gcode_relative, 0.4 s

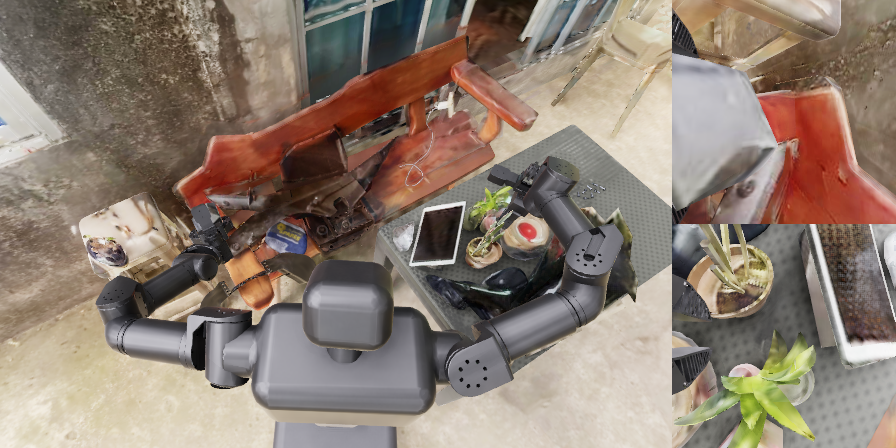R 471 -499 160, -4 11 -99, 88 -47 -9, 21. L 501 474 14, 66 41 -62, 53 -85 0, 94. Camera -151 22 1223, 49 0 -87, 3 -100 1

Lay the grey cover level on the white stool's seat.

T1 G91 G1 X13.7 Y-4.4 Z15.8 A0.0 B-0.1 C0.0 S22.2
T2 G91 G1 X0.5 Y0.1 Z-0.4 A0.0 B0.0 C0.0 S92.0
